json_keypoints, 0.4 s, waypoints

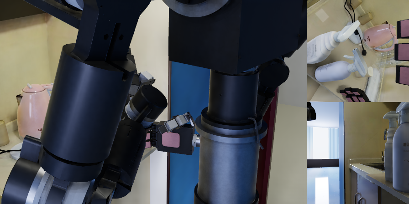R 427 -142 144, 37 54 75, 49 57 -66, 100, tips -33 87 166, 24 194 215, 20 221 190, 20 239 159. L 398 43 359, 10 -93 -34, -99 -6 -14, 61, tips -24 -97 158, -22 -159 171, -29 -182 148, -28 -200 120. Base. Camera -439 873 757, 61 -72 -34, -76 -65 0
{"right": {"points": [382.4, -207.3, 54.0, 397.5, -176.5, 183.8, 457.0, -107.9, 104.8], "thumb": [-33.4, 86.6, 165.9], "index": [24.3, 194.3, 214.6], "middle": [20.2, 220.6, 190.5], "ring": [19.7, 238.7, 159.1]}, "left": {"points": [386.0, 155.3, 399.8, 358.3, 40.8, 353.3, 438.1, 45.4, 364.8], "thumb": [-24.4, -97.2, 158.4], "index": [-22.1, -159.2, 171.4], "middle": [-28.6, -182.3, 148.0], "ring": [-28.2, -200.5, 119.9]}, "base": [0.0, 0.0, 0.000]}

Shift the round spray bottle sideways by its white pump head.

{"right": {"points": [382.2, -207.4, 54.1, 397.6, -176.3, 183.7, 456.8, -108.1, 104.8], "thumb": [-34.2, 86.6, 165.2], "ring": [20.4, 239.1, 159.3]}, "left": {"points": [386.1, 155.4, 399.8, 358.9, 40.9, 353.5, 437.9, 45.5, 364.6], "thumb": [-25.1, -97.0, 158.4], "index": [-22.2, -159.0, 171.2], "middle": [-28.7, -182.0, 147.9], "ring": [-27.8, -201.1, 120.3]}, "base": [14.5, 12.4, -0.015]}
